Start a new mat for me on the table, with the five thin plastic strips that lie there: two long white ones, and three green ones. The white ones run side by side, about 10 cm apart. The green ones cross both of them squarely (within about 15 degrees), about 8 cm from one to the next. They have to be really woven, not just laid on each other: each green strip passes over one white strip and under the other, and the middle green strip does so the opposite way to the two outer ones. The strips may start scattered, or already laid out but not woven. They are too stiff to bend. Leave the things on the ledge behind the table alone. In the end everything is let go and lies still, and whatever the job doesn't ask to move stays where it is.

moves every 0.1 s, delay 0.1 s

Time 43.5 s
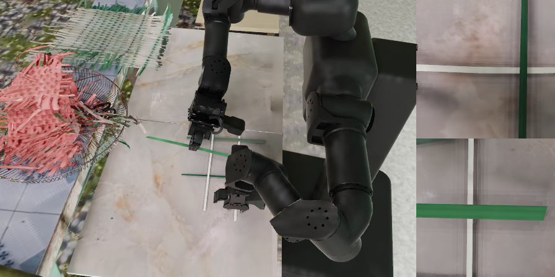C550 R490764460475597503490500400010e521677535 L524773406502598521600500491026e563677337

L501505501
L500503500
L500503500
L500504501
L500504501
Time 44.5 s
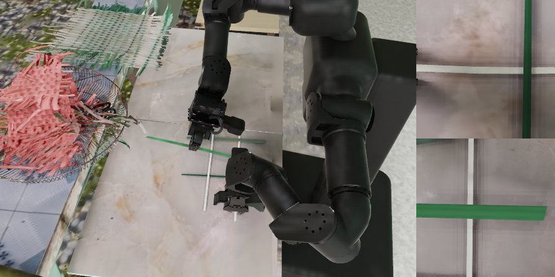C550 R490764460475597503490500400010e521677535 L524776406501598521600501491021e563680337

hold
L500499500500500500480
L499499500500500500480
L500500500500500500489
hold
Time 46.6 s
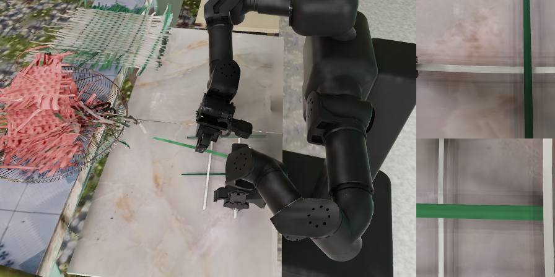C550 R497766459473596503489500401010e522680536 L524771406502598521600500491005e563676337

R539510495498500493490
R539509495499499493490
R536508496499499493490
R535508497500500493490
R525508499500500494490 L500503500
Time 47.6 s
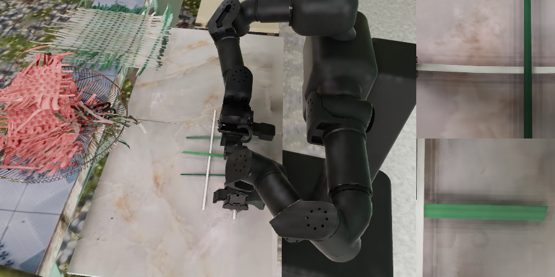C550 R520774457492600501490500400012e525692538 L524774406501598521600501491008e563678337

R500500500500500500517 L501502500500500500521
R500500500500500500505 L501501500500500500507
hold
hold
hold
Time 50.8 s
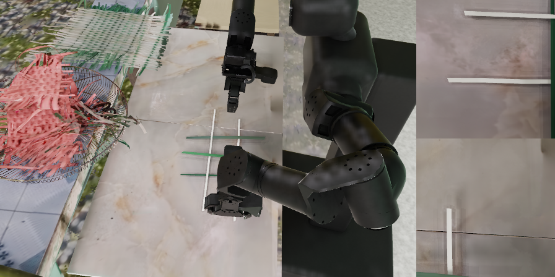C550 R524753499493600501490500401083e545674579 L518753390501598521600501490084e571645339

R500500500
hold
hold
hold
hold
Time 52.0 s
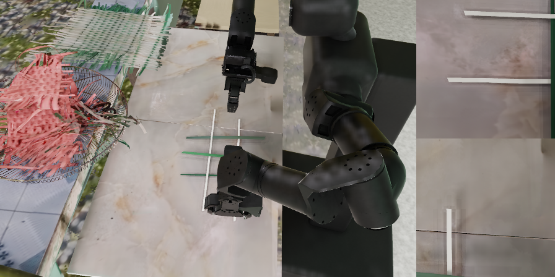C550 R524753500493600501490500400083e545674579 L518753390501598521600501490084e571645339

done
